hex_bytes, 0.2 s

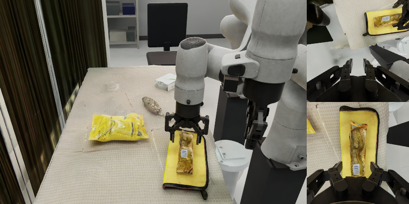R 106 540 691, 0 100 -2, 99 0 -14, 72. L 221 365 476, 0 100 1, 25 0 97, 29. Camera 641, 0 50 87, 100 0 0

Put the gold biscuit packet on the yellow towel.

7FF8036FB800800800276800800800800800800A91
